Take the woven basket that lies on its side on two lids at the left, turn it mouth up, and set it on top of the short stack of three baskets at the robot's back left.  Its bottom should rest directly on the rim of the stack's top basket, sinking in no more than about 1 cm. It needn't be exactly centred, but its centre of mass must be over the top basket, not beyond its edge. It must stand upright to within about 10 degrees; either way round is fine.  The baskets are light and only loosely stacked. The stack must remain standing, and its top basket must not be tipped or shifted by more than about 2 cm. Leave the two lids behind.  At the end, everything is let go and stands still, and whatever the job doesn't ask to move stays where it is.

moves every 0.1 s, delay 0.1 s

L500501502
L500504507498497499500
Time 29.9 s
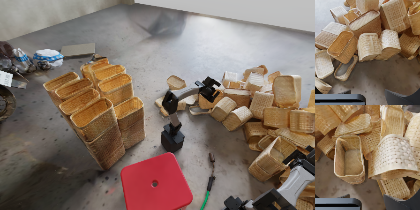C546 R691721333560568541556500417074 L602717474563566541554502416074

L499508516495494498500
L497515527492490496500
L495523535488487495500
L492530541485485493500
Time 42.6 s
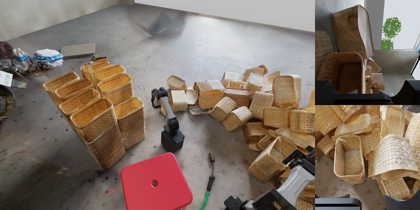C546 R691720333560568541556500417074 L530782555570504571506400499046

L503509500
L501503501
L499499502
L498498502
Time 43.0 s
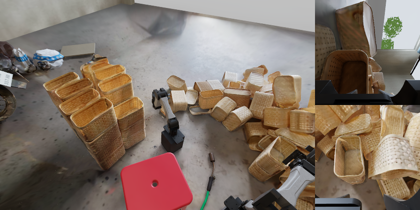C546 R691720333560568541556500417074 L532785554571504570505400501046

hold
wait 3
L508500505
L518501510
L525501513500501501500
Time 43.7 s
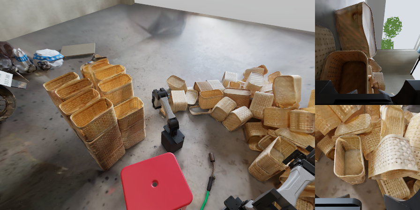C546 R691720333560568541556500417074 L532784555571504570505400500046

L527502513
L522505510
L514507508497498500500
L509508507497498499500
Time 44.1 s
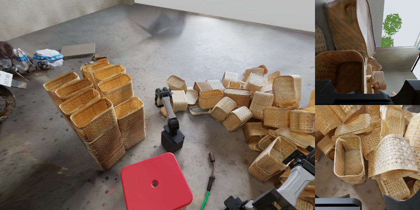C546 R691720333560568541556500417074 L541783559573503569507400498046

L508508506497498499500
L509508506497499499500
L510507504497499499500
L510506504497499500500
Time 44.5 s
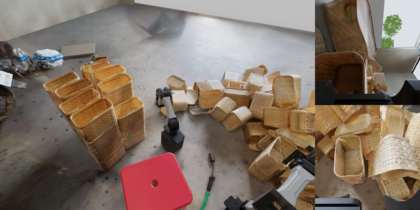C546 R691720333560568541556500417074 L543783561572503570507400498046

L509506504497499500500
L506506503497499499500
L504506502
L502506501
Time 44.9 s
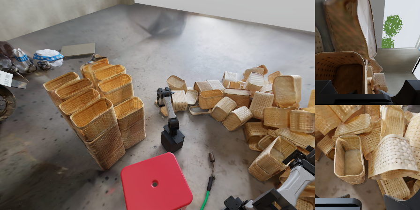C546 R691720333560568541556500417074 L545784562572504570507400498046

L501506500497500500460
L502506500497500500460
L502505500498500500468
L502504500498500500490
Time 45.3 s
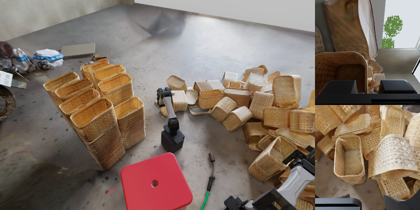C546 R691720333560568541556500417074 L545784562571505570507400500006

hold
hold
hold
hold
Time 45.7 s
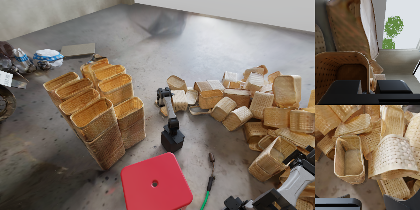C546 R691720333560568541556500417074 L545785562571505570507400500003

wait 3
L500495499
L498489498
L495478497
L492468497
L489457497
L486447499504500500497
